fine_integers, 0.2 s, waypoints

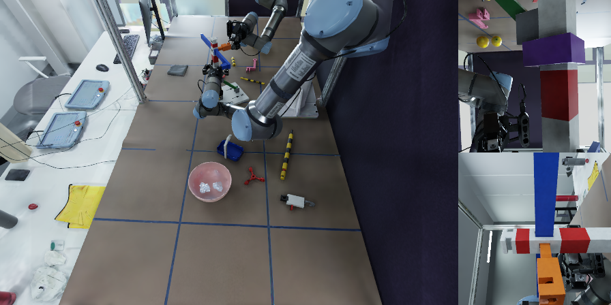R 396 -82 350, 37 93 0, 0 0 -100, 44. L 475 -4 286, -5 -100 0, 100 -5 -1, 57. Camera 360 1117 1016, 3 -58 -82, -100 -4 -2
39626,-8232,34965,-15526,3031,-2967,4443,47515,-396,28615,12442,11909,-12494,5702

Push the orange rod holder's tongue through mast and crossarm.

38970,-8289,34946,-15204,4727,-4667,4520,47547,-385,28609,12470,11836,-12441,5732
